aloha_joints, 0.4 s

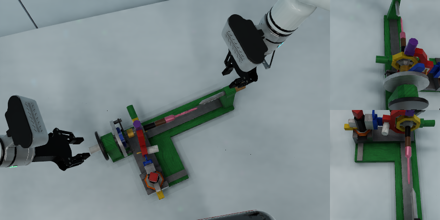R joints 64 73 -137 -54 -71 -76 -261, 382 -178 202, -9 32 -94, 99 15 -4, 28. L joints -27 -73 114 73 74 70 -105, 319 187 171, 1 -59 -81, -98 -17 11, 32. Camera 112 49 1063, 26 -7 -96, -26 -97 0
[-0.477, -1.282, 1.997, 1.267, 1.298, 1.218, -1.840, 0.52, 1.111, 1.276, -2.398, -0.935, -1.244, -1.320, -4.561, 0.45]

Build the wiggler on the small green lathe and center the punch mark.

[-0.496, -1.276, 1.992, 1.219, 1.294, 1.243, -1.787, 0.54, 1.111, 1.275, -2.398, -0.934, -1.244, -1.321, -4.562, 0.45]
